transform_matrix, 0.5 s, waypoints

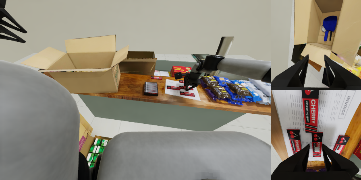R 487 -301 13, 0 1 -100, 98 -18 0, 38. L 461 515 343, 54 -26 -80, -84 -18 -51, 46. Base. Camera 65 59 431, 69 0 -72, 0 -100 -1
right matrix: 0.179 0.984 0.004 0.487 0.984 -0.179 0.005 -0.301 0.006 0.003 -1.000 0.013; gripper: 0.038
left matrix: 0.012 -0.842 0.540 0.461 -0.949 -0.180 -0.260 0.515 0.316 -0.509 -0.801 0.343; gripper: 0.046
base: 0.000 0.000 0.000

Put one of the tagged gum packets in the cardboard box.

right matrix: 0.178 0.984 0.004 0.488 0.984 -0.178 0.004 -0.301 0.005 0.004 -1.000 0.016; gripper: 0.000
left matrix: 0.012 -0.842 0.540 0.460 -0.949 -0.180 -0.259 0.515 0.316 -0.509 -0.801 0.343; gripper: 0.047
base: 0.000 0.000 0.001
